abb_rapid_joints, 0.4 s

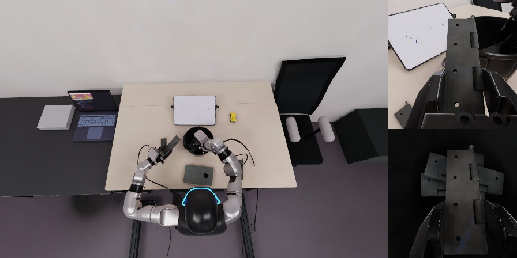R joints -88 -26 38 31 77 87 -12, 364 -25 104, 34 31 -89, 63 -78 -3, 37. L joints -18 77 -7 -7 -68 13 -36, 330 160 176, 66 -72 -24, -73 -68 1, 37. Camera 48 17 1081, 40 0 -92, -4 -100 -1
T_ROB_R: MoveAbsJ [-88.2,-26.4,37.9,31.3,77.0,86.6,-11.9], vmax, fine, tool0;
T_ROB_R: g_MoveTo 36.9;
T_ROB_L: MoveAbsJ [-18.4,76.6,-7.1,-7.1,-68.4,12.5,-35.6], vmax, fine, tool0;
T_ROB_L: g_MoveTo 36.9;

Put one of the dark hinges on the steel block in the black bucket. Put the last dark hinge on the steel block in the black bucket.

T_ROB_R: MoveAbsJ [-90.0,-25.5,41.5,33.5,76.2,85.4,-10.1], vmax, fine, tool0;
T_ROB_R: g_MoveTo 55.4;
T_ROB_L: g_MoveTo 18.7;
